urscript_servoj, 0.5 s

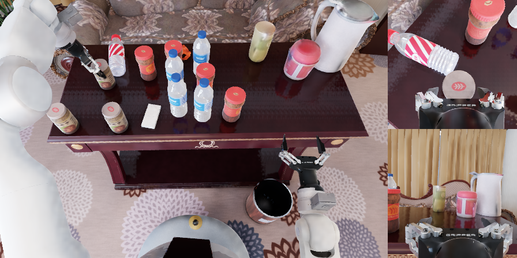R joints -98 70 47 130 24 -5 0, 459 -327 82, 100 0 2, 0 -100 4, 103. L joints 135 66 -43 -25 -92 18 75, 701 392 82, 19 -24 -95, -77 -63 0, 82. Camera 74 -1 764, 49 3 -87, 5 -100 0
servoj([-1.7140, 1.2168, 0.8245, 2.2722, 0.4190, -0.0951, 0.0012]) # right
rq_move(0) # right
servoj([2.3641, 1.1483, -0.7446, -0.4324, -1.6015, 0.3176, 1.3071]) # left
rq_move(51) # left

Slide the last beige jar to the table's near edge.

servoj([2.3767, 1.1521, -0.7498, -0.4242, -1.6052, 0.3158, 1.3040]) # left
rq_move(85) # left
